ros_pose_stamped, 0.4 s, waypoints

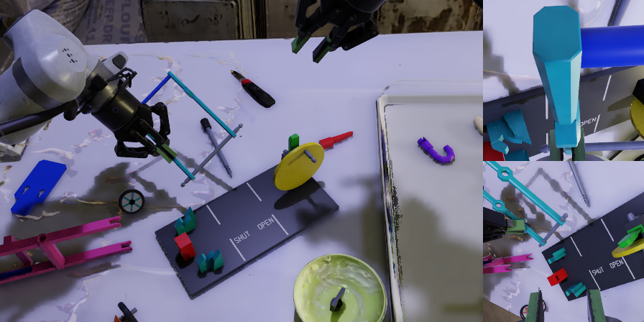R 620 10 345, 2 56 -83, 5 -83 -56, 34. L 579 278 127, -8 -54 -84, 62 -68 38, 9. Camera -8 13 846, 62 13 -78, 9 -99 -9
right_pose: {position: {x: 0.6197, y: 0.0100, z: 0.3452}, orientation: {x: -0.956, y: -0.024, z: -0.016, w: 0.292}}
right_gripper: {position: 0.0339}
left_pose: {position: {x: 0.5793, y: 0.2785, z: 0.1265}, orientation: {x: 0.908, y: 0.306, z: -0.129, w: 0.254}}
left_gripper: {position: 0.0085}

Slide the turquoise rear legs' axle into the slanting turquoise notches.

right_pose: {position: {x: 0.6198, y: 0.0101, z: 0.3452}, orientation: {x: -0.956, y: -0.024, z: -0.016, w: 0.292}}
right_gripper: {position: 0.0341}
left_pose: {position: {x: 0.5573, y: 0.2573, z: 0.1458}, orientation: {x: 0.984, y: 0.020, z: -0.075, w: 0.158}}
left_gripper: {position: 0.0000}
